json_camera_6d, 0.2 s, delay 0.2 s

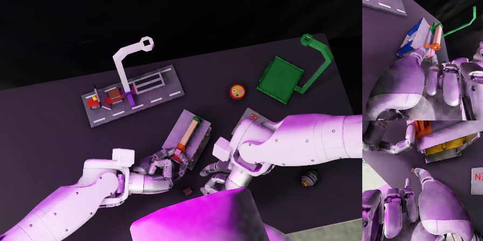R 59 163 949, -77 8 64, 0 -99 13, 27, tips -49 -75 200, -46 -110 199, -28 -77 98, -6 -78 91, 12 -85 82. L -9 86 947, 55 -71 44, 83 48 -27, 12, tips -43 87 192, -43 106 193, -26 79 99, -6 81 93, 13 87 83. Camera 1059, 0 -30 -96
{"right": {"position": [0.059, 0.163, 0.949], "rotation": [-0.640, -0.104, -0.761, 0.004, -0.991, 0.132], "gripper": 0.027, "thumb": [-0.049, -0.075, 0.200], "index": [-0.046, -0.110, 0.199], "middle": [-0.028, -0.077, 0.098], "ring": [-0.006, -0.078, 0.091], "little": [0.012, -0.085, 0.082]}, "left": {"position": [-0.009, 0.086, 0.947], "rotation": [0.020, -0.515, -0.857, 0.832, 0.484, -0.271], "gripper": 0.012, "thumb": [-0.043, 0.087, 0.192], "index": [-0.043, 0.106, 0.193], "middle": [-0.026, 0.079, 0.099], "ring": [-0.006, 0.081, 0.093], "little": [0.013, 0.087, 0.083]}}

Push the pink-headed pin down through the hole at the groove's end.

{"right": {"position": [0.059, 0.163, 0.949], "rotation": [-0.639, -0.104, -0.762, 0.004, -0.991, 0.132], "gripper": 0.030, "thumb": [-0.049, -0.076, 0.200], "index": [-0.046, -0.109, 0.198], "middle": [-0.028, -0.077, 0.098], "ring": [-0.006, -0.078, 0.091], "little": [0.012, -0.085, 0.082]}, "left": {"position": [-0.009, 0.087, 0.949], "rotation": [0.019, -0.514, -0.858, 0.832, 0.484, -0.272], "gripper": 0.024, "thumb": [-0.045, 0.082, 0.194], "index": [-0.044, 0.109, 0.194], "middle": [-0.026, 0.079, 0.099], "ring": [-0.006, 0.081, 0.093], "little": [0.013, 0.087, 0.083]}}
